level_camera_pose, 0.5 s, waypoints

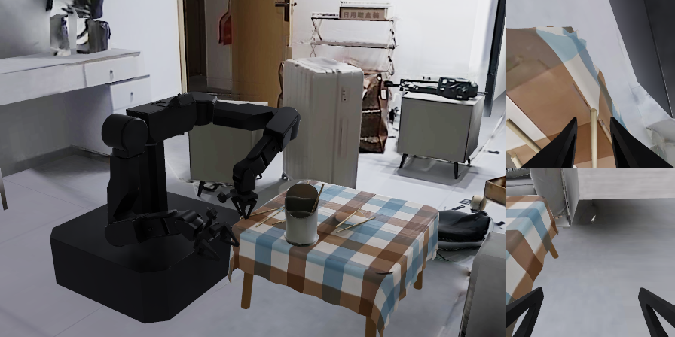R -84 805 1453, 78 36 -51, -55 3 -83, 99. L -34 829 1771, 0 100 -1, -52 1 85, 33. Base. Camera 845, 0 34 94, 100 0 0
R479701613578536449445503417099 L491707693500600499448501585033 B500500500

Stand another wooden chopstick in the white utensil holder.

L491708693500600500448500585034
